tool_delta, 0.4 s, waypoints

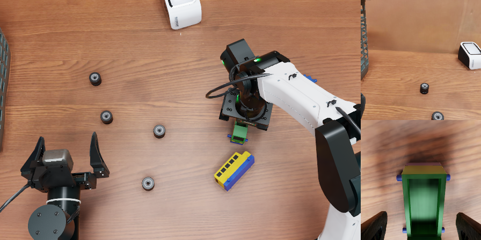R 160 881 311, 0 100 -1, 96 -1 -26, 61. L -200 727 210, -7 7 100, 99 -7 7, 97. Camera 916, 2 94 33, 100 -2 0

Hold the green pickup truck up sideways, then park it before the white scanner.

R496507518499498499497 L500500500
